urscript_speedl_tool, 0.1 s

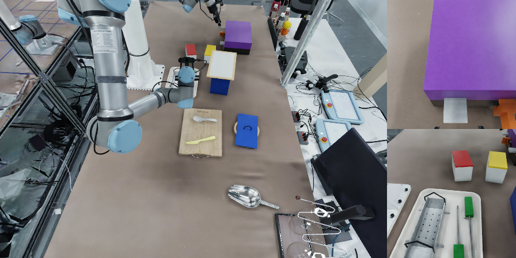R -33 818 928, -2 71 70, 100 1 2, 45. L 231 895 1723, 50 87 -6, -12 0 -99, 48. Camera 994, 1 82 57, 100 -1 0

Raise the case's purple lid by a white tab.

speedl(in_tool([0.000, 0.000, 0.000, 0.00, 0.00, 0.00]), a=5) # right
rq_move(124) # right
speedl(in_tool([0.001, -0.006, 0.024, 0.00, 0.00, 0.00]), a=5) # left
rq_move(114) # left
